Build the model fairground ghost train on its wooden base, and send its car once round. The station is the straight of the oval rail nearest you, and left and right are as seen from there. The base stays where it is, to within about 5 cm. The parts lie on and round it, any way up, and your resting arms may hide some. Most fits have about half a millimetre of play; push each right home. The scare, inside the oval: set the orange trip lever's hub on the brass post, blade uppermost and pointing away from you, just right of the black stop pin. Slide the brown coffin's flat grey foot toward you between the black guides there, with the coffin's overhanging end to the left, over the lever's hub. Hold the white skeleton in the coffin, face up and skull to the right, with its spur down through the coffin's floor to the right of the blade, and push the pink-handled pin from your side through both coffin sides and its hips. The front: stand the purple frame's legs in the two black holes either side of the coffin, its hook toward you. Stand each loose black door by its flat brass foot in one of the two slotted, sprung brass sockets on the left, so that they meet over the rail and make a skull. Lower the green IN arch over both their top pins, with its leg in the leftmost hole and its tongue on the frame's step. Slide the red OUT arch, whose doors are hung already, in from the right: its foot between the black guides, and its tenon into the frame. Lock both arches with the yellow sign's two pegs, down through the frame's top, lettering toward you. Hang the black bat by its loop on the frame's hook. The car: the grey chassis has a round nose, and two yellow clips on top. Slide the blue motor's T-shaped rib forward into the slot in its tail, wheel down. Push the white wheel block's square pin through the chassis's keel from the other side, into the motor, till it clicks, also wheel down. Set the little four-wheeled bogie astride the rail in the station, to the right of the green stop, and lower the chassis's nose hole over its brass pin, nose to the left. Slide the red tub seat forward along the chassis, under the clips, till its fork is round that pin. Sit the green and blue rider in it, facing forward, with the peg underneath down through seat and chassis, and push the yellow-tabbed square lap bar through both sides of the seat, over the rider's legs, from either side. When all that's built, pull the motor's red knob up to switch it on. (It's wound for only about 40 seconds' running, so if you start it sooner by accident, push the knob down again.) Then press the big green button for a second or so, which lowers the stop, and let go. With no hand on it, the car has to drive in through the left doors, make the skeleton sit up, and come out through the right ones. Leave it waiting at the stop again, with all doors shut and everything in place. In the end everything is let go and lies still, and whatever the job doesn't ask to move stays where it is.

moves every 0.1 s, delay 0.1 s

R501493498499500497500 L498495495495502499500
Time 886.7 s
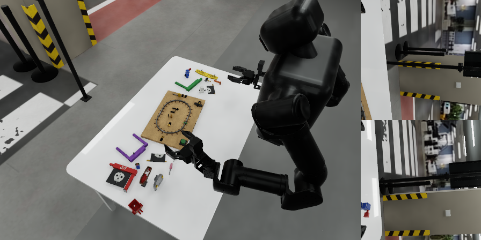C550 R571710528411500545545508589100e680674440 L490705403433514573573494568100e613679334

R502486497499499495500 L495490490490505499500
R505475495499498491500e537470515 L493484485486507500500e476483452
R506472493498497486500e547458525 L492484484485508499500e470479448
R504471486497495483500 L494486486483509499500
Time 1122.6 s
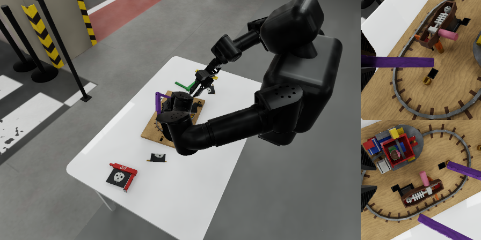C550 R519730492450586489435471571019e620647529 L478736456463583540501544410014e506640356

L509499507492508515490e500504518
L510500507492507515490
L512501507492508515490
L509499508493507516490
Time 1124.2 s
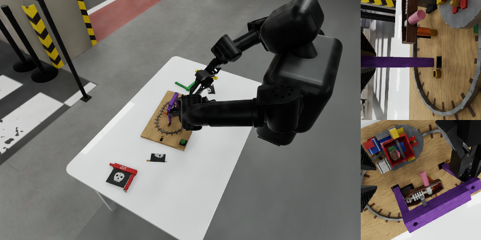C550 R519730492450586489435471571019e620647529 L486738464421553530465501406014e513651386

Le501506495
hold
hold
hold
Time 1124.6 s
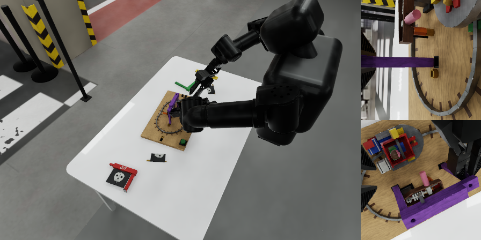C550 R519730492450586489435471571019e620647529 L487739464420552530465500406014e515653385

hold
L499500501501500501490
L499501501502500503490
hold
L502502499
hold
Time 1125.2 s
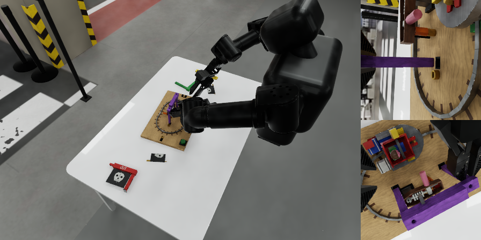C550 R519730492450586489435471571019e620647529 L486739464419550531465501406014e515654385

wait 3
L500502500
L500504500
L501506501
L501506501
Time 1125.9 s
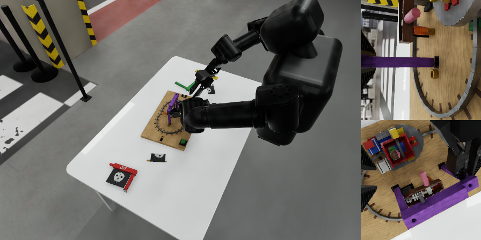C550 R519730492450586489435471571019e620647529 L486740464419550531465501406014e516655385

L501506500
L501506499e504510493
L501504500e503509493
L500503499
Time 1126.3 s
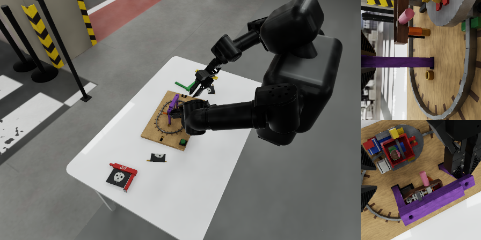C550 R519730492450586489435471571019e620647529 L487742464419550531465501406014e517657385

hold
hold
hold
L500502500
L500504500
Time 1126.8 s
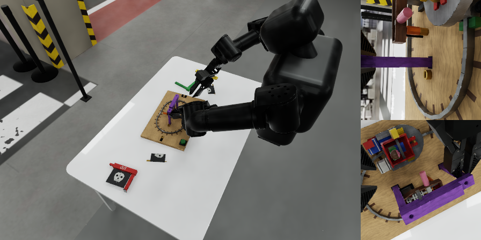C550 R519730492450586489435471571019e620647529 L487742464419550531465501406014e517658384

L501506500
L501506501
L501504500
Le501504496
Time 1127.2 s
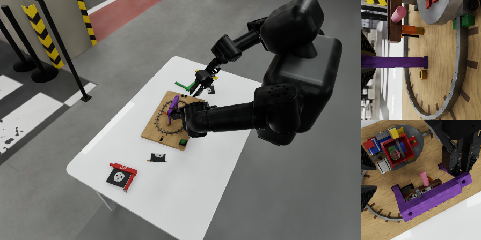C550 R519730492450586489435471571019e620647529 L487744464419550531465501406014e518659384

Le501503496
hold
hold
hold
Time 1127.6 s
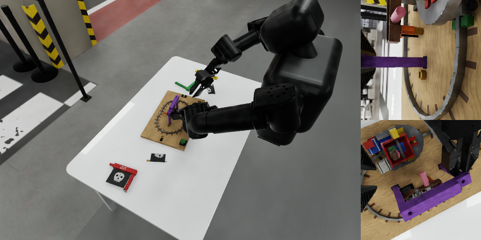C550 R519730492450586489435471571019e620647529 L487744464419550531465501406014e518660383

L500500500500500500514
L500500500500500500509
L500500500500500500508
hold
hold
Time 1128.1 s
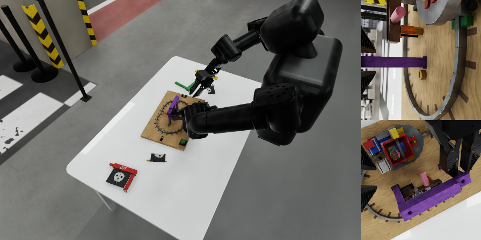C550 R519730492450586489435471571019e620647529 L487744464419550531465501406022e518660383

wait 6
L505497498
L510494496
L516490494
L520487491
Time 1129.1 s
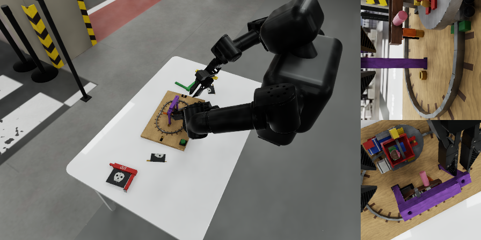C550 R519730492450586489435471571019e620647529 L490742463419549531465501406022e517659381

L509495480498499494540
L495504469497497488540e485490465
L489503474498497490536e488493468
L491503478498496488518
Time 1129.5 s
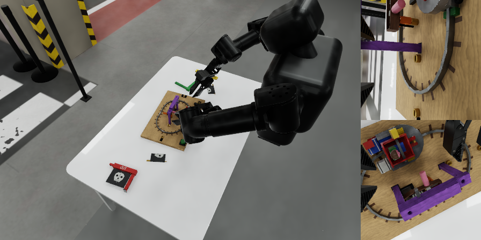C550 R519730492450586489435471571019e620647529 L492742454423558528467501406054e514656375

L489506473496495484507
L488500482498497491500
L489500484499497491500
L491506476497496485500
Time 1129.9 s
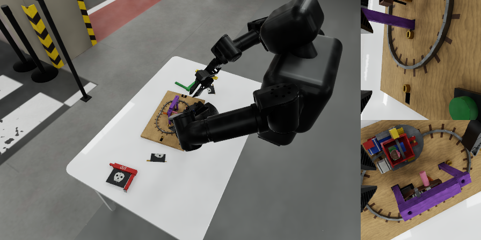C550 R519730492450586489435471571019e620647529 L489745445435573521472503404066e510650363

L483504470496494483500
L484503473497495483500
L483503473497495483500
L482503472496494484500
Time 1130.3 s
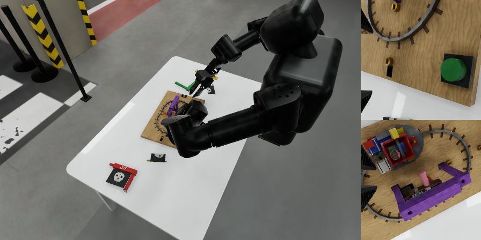C550 R519730492450586489435471571019e620647529 L484748432456589512480504402066e508643354

L481503472496494484500e499491485
L482505471496494484500e500494489
L480506469496493484500
L481506471496494484500
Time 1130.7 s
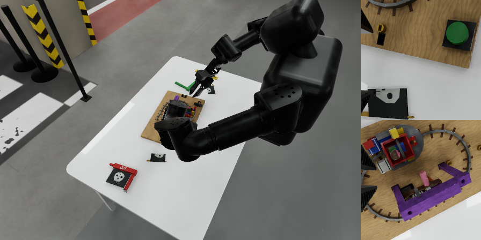C550 R519730492450586489435471571019e620647529 L480751420479598504488502401066e507640350

L484502481498496491500
L487502485499497494500
L493504485498498492500
L489503483498497493500
